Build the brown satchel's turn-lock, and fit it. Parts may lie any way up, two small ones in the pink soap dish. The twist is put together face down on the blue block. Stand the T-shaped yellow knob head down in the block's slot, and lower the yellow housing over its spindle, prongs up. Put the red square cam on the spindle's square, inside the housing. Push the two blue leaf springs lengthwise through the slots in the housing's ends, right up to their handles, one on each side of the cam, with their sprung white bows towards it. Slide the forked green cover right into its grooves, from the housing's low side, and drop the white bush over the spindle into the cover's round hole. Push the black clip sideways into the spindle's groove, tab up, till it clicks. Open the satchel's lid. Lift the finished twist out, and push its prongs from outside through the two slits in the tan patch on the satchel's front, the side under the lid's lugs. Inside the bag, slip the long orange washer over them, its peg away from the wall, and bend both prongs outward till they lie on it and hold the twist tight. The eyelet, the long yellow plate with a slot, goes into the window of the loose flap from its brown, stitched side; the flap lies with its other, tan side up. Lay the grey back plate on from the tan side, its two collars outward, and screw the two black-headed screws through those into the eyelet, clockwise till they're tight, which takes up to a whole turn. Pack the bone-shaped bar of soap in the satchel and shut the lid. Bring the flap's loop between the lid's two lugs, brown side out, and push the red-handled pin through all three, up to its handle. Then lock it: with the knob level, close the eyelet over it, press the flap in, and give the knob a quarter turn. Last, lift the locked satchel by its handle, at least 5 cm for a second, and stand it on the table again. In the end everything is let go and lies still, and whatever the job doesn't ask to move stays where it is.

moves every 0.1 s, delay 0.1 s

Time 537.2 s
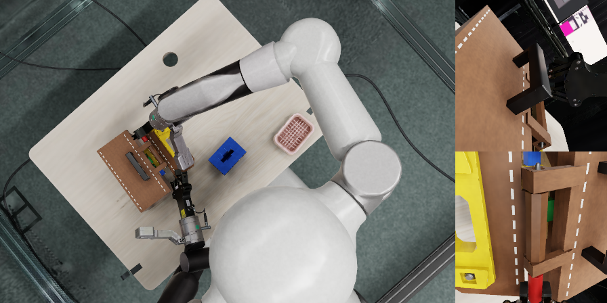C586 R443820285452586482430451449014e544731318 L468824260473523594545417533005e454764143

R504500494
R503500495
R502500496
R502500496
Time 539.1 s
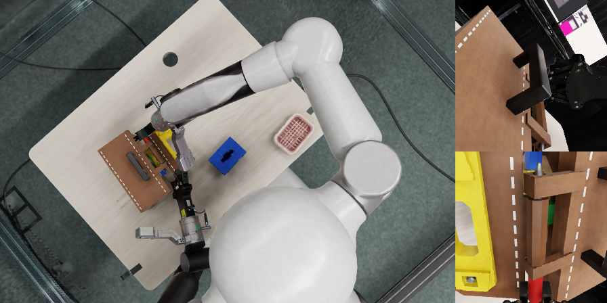C586 R444820284452586483430451449014e545731318 L468824260474523594545417533005e454764143

hold
L499500500500500500540
L499500500500500500540
L501500500500500500537
L503500500500501500517
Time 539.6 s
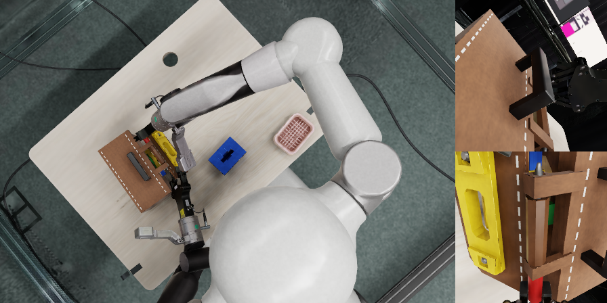C586 R444820284452586482430451448014e545731318 L467825260473523593545417534038e454764143

L503500500500501500505
L503500500
L503500500
L503500500
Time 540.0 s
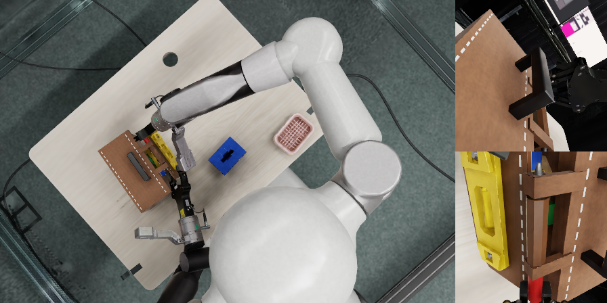C586 R444820284452586482430451449014e545731318 L467824260473523593545417534048e454764143

L503500500
L502500500
hold
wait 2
L505499494
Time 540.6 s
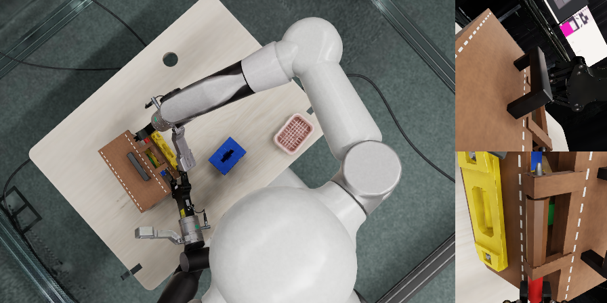C586 R444820284452586482430451449014e545731318 L467824260473523594545417533049e454764142

L507499490
L507500488
L506500490
L506499491
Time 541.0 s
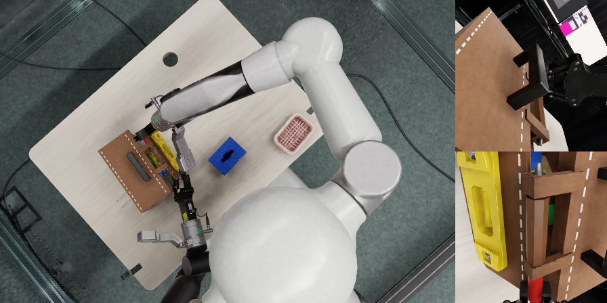C586 R444820284452586482430451449014e545731318 L469824258473523594545417533049e455764141

L504499494
L504500494e506499493
L504500493e508499492
L504500492
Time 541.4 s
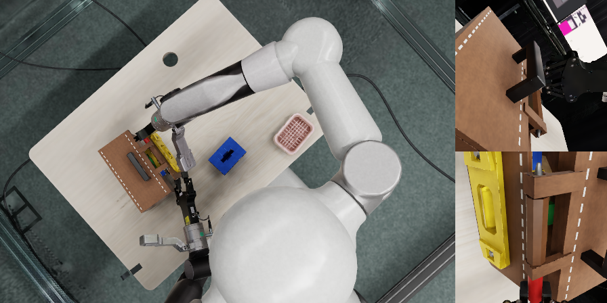C586 R444820284452586482430451449014e545731318 L471823255474523594545417533049e456763139

L503499496
L500500498
hold
L499501498
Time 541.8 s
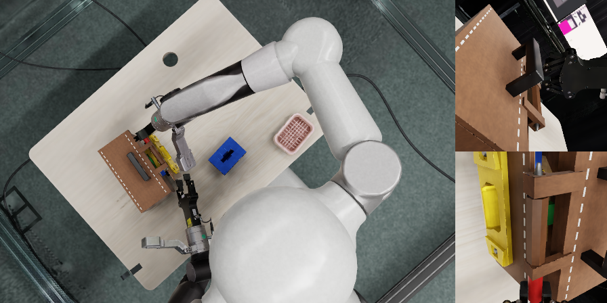C586 R444820284452586482430451449014e545731318 L472823254474523594545417533049e457763138

L499501498
L498501499
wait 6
R500498499
R500497499
R501495499
R501494499
R500495499
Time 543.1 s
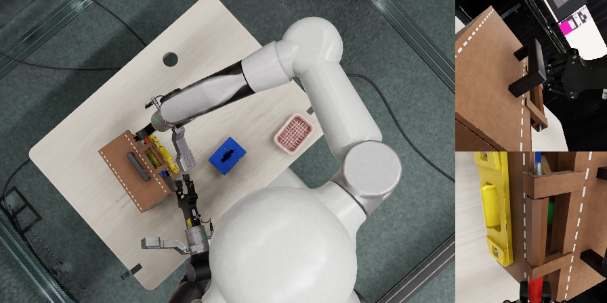C586 R444820284452586483430451449014e545731319 L472823254473523594545417533049e457763138

R500497499
R500498499
R500498499
R500498499
R500498499
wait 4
R500502499
R500504499
R500505499
R500506498
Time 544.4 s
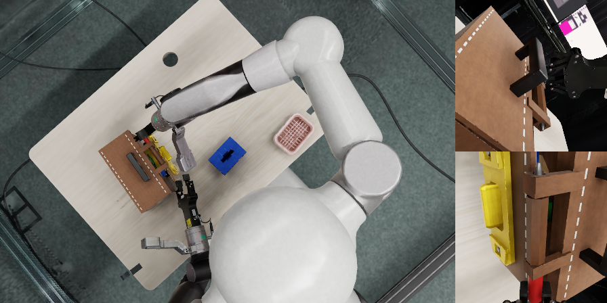C586 R444819284452586482430451449014e545731319 L472823254473523594545417533049e457763138

R501505498
R501504499
R501503499
R500503499
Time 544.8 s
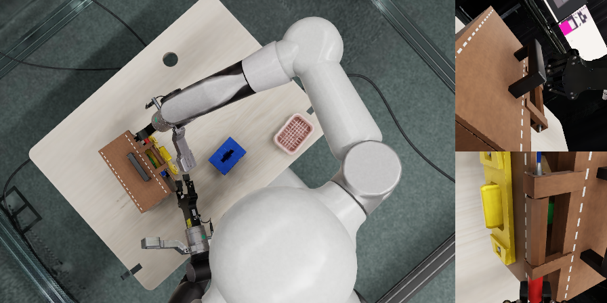C586 R444820284452586482430451449014e545731319 L472823254473523594545417533049e457763138

R500503499
R501502499
R501502499
R501502499
R500502499
R500502499
R500502499
R500502499
R501502499
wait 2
R500501499500500500514
R500501499500500500510
R501501500500500500508
R501501502
R501501503
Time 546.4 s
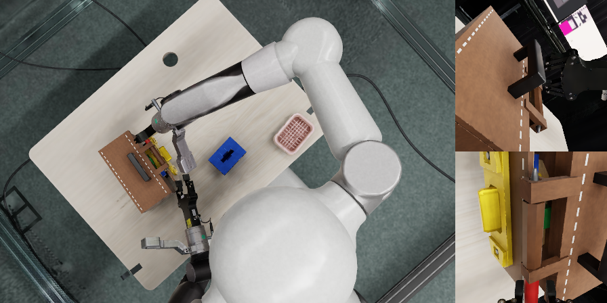C586 R444820282452586482430450448023e545731318 L472823254473523594545417533049e457763138

R501501504
R501501504
R501501504
R501501503
R500501502
R500501502
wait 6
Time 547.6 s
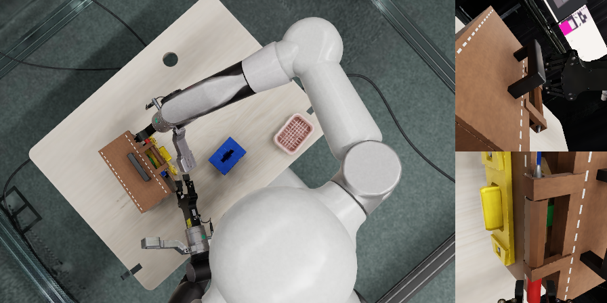C586 R444820283452586482430450449023e546731319 L472823254473523594545417533049e457763138

R506489502
R512478504
R512479504496501506500
R511488503492502511500
R513501501489503513500
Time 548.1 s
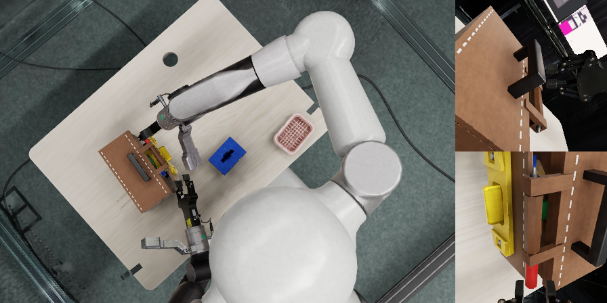C586 R448814284448583479433445450023e552730322 L472823254473523594545417533049e457763138

R511506498488503514500
R511510497488503513500
R511511497488503513500
R511513497488502513500
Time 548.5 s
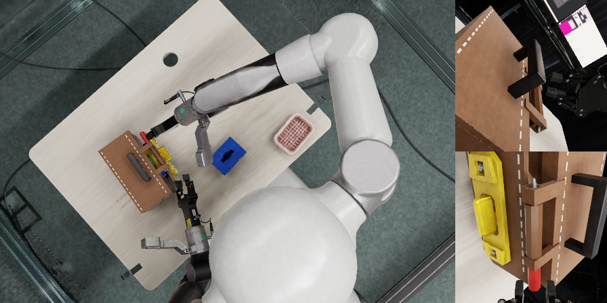C586 R451816283431566469445425463023e564736323 L472823254473523594545417533049e457763138

R512516499488502513500
R511518499488503513500
R512520498488503513500
R512523497488502513500
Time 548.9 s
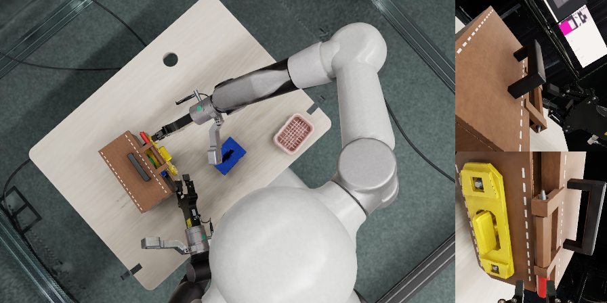C586 R454820282419544462461410479023e571744320 L472823254473523594545417533049e457763138

R511525496488502513500
R509525496489502511500
R508522495491502509500
R506517496493502508500e495525481
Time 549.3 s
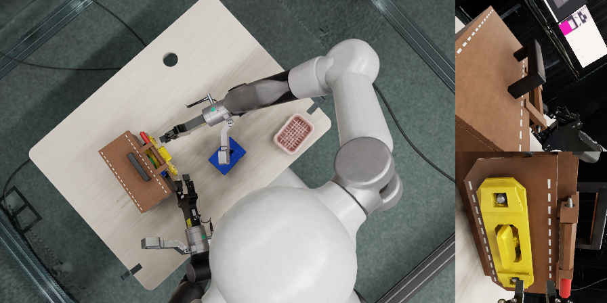C586 R458828282412522459478403494023e570755314 L472823254473523594545417533049e457763138

R504510497496501504500
R502508499496501503500
R501505500496501505500
R502508498496501505500
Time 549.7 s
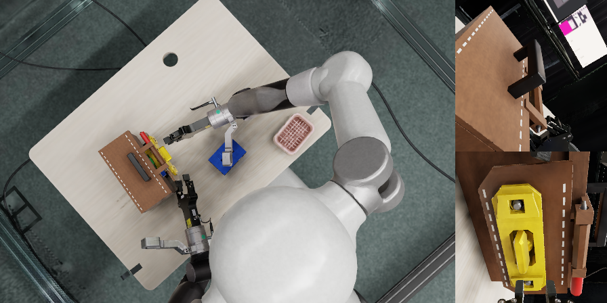C586 R460832281410513459485401501023e569761309 L472823254473523594545417533049e457763138

R502507498496501505500
R502506499496501504500
R502507499496500504500
R501505499497500503500
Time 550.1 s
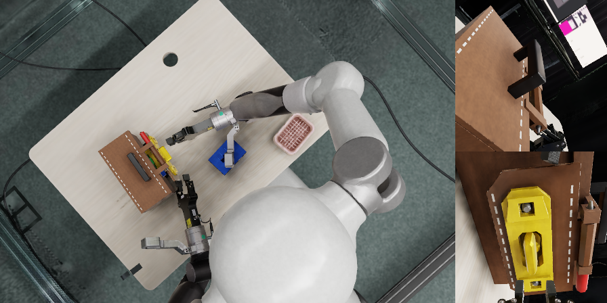C586 R461835281409505459492401507023e566766305 L472823254473523594545417533049e457763138

R500503499
hold
hold
hold
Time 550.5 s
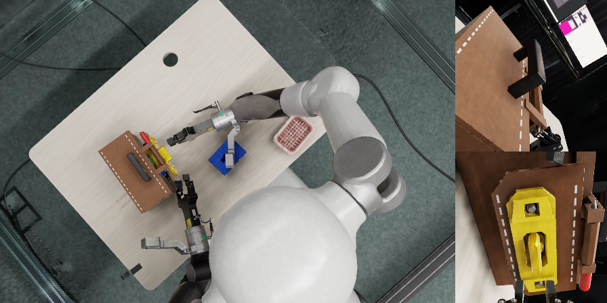C586 R461836280409502459493401508023e564768302 L472823254473523594545417533049e457763138

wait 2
R493499496
R488499492
R490499493
R491499495
R491500496
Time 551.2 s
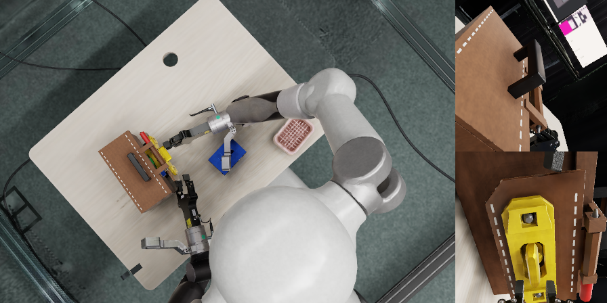C586 R458836278409502459494401509023e562769301 L472823254473523594545417533049e457763138

R490499494
R493500497
R494500497
R494500497
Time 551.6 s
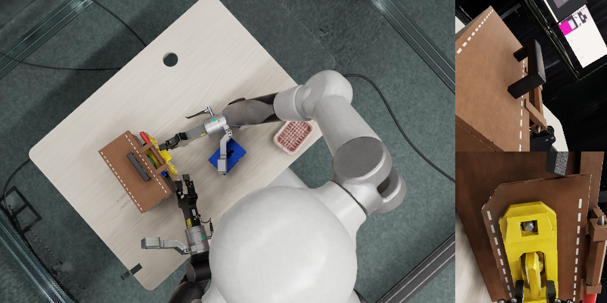C586 R455836276409502459494401509023e560769300 L472823254473523594545417533049e457763138

R495500497
R495500497
R494501497
R495500498501500500478
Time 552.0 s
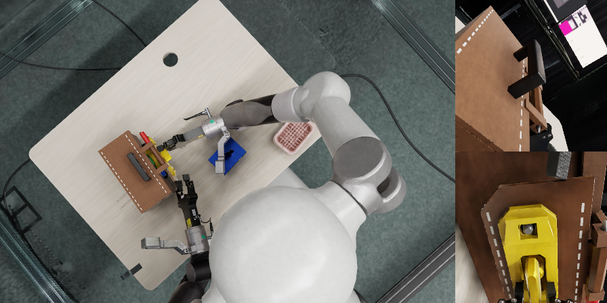C586 R453836274409502459494401509023e559769299 L472823254473523594545417533049e457763138

R498500499501500500478
R499499500500500500487
R499500500500500500490
R500500500500500500490
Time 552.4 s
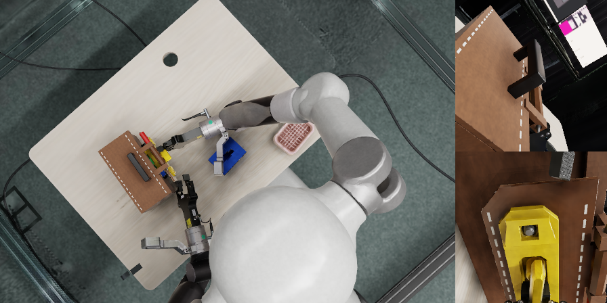C586 R452836274409502459494401508011e559770299 L472823254473523594545417533049e457763138

R499500500500500500490
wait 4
R500501499494500495490
R500502499487500491490
R500502499485500489490
R501502499485500489490
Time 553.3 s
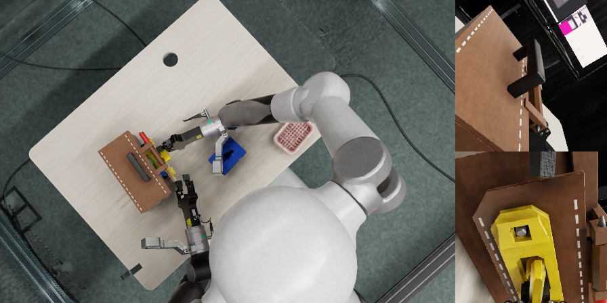C586 R452837274409505459485403520011e559769299 L472823254473523594545417533049e457763138

R501502499485500489490
R501502499485500489490
R501502499485499489490
R502502499485499489490
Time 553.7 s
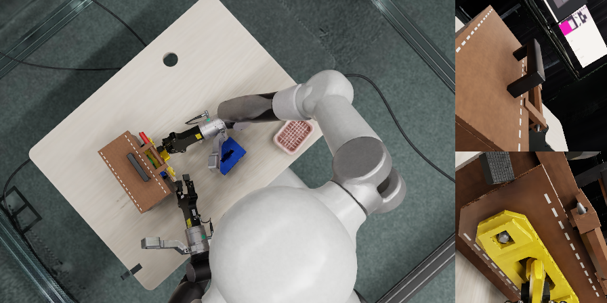C586 R453838273410511457470414541011e561769301 L472823254473523594545417533049e457763138

R502502500485500489490
R502502499485500489490
R502502499485500490490
R502502499485500490490
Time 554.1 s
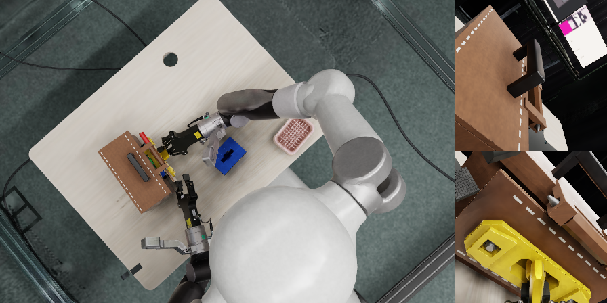C586 R453839273413515454457432559011e561768301 L472823254473523594545417533049e457763138

R501501499485500489490
R502501499485500489490
R502501499485500489490
R502501499485500489490
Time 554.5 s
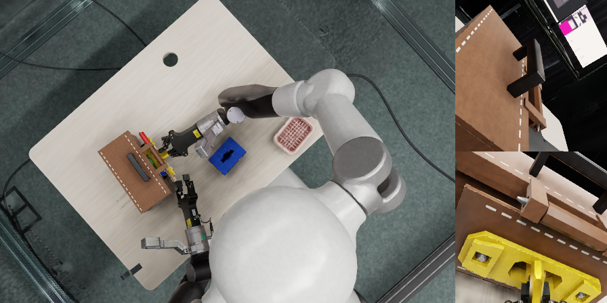C586 R454840272415518450448455572011e561768301 L472823254473523594545417533049e457763138

R502501499486499489490
R502501499486499489490e502504496
R502501499485500489490e502505495
R502501498484501489490
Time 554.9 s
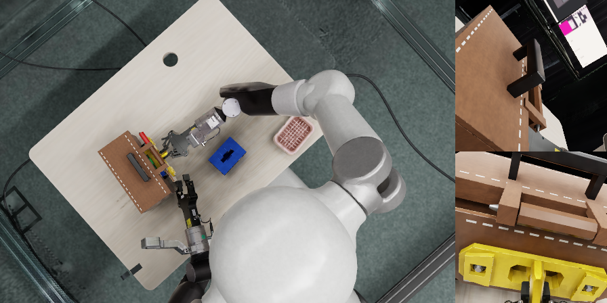C586 R455840271419521445441480579011e561768301 L472823254473523594545417533049e457763138

R501501499492500494514
R500500501498500499513
R500500501500501500511
hold
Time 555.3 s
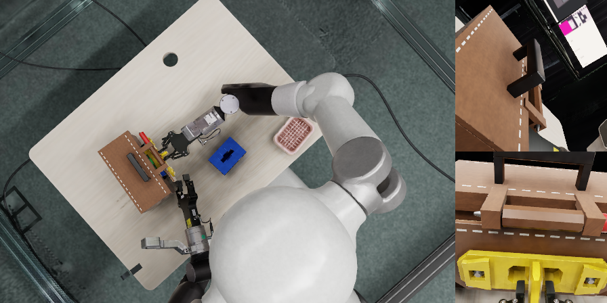C586 R455840271420521443441493580021e561769300 L472823254473523594545417533049e457763138

hold
hold
hold
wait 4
R511497508 L510489494501502502487
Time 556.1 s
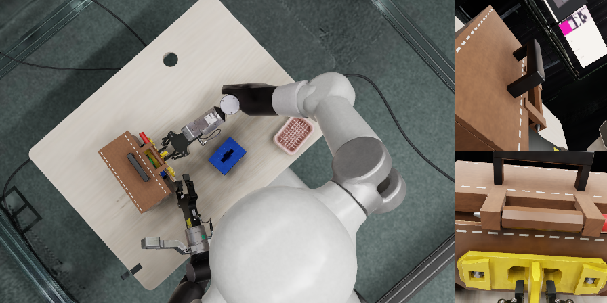C586 R455840271420521444441493581023e562769301 L472823254473523594545417533049e457762138

R522494515 L519479488501505504487
R518496515 L516486490500504502491
R515498517500498498500 L505487497501507506500
R517499521499497496500 L500482503502511512500
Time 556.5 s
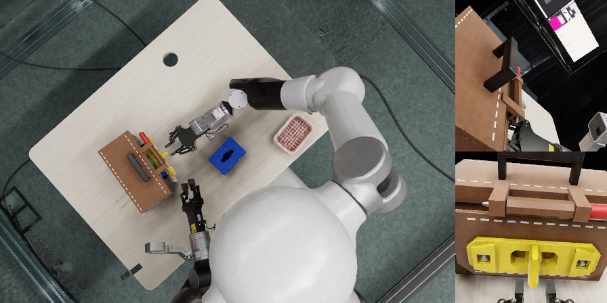C586 R461839275421521443441494580023e567767304 L477817251478521595551419529037e455759136

R518503534500497493500 L497479504502514514500e485482495
R517505536500496492500 L497478505502514513500e485481495
R507501524501498496500 L496478504503514514500
R500499511 L497478504503514514500
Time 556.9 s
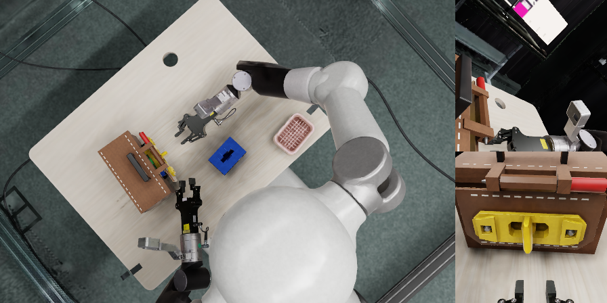C586 R468840285426528438436500577023e567764306 L477809253494515599570430515036e449752134

R499499502 L497479505503514514500
R499499502 L497478505503514514500
R499499502 L495479505502514514500
R499499502 L495480505502514515500
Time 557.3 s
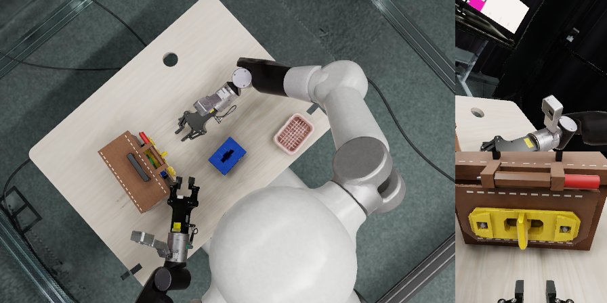C586 R468840286426528439436500577023e567764307 L476801254512512599583445497036e443745134

R499499502 L494481505503514515500
R499499502 L494482505502514514500
R499499502 L493483505502514515500
R499499502 L493483505502513515500
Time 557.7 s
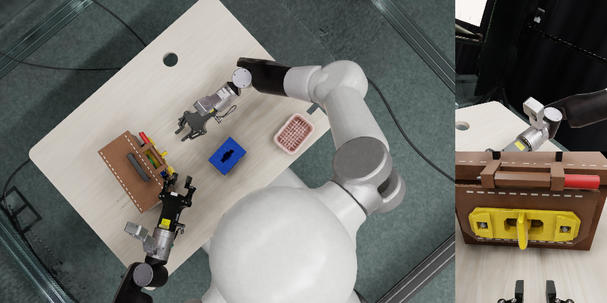C586 R468840286426528439436500577023e567764307 L475794256529514595590463478036e438737134

L493485505502513515500
L493485504502514514500
L491487505502514514500
L489489505502513515500
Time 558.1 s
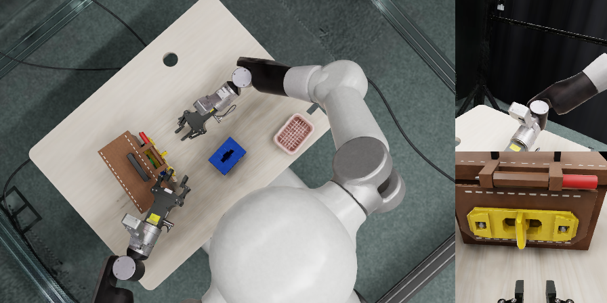C586 R468840286426528439436500577023e567764307 L473789257545519587589482459036e435732135

L489489505502513516500
L489490505501513515500
L489491505501513515500
L489491505502513515500
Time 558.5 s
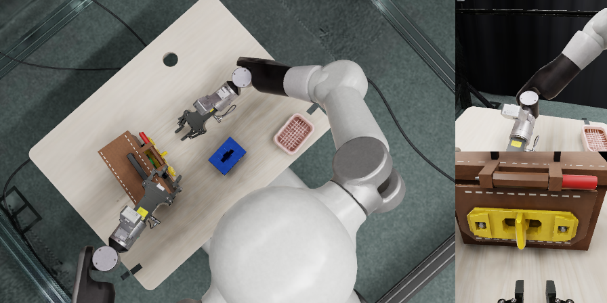C586 R468840286426528439436500577023e567764307 L470785258556530578581500441036e433730137

L490491506502513515500
L490493506501513515500
L491493506501513514500
L490494506501513514500
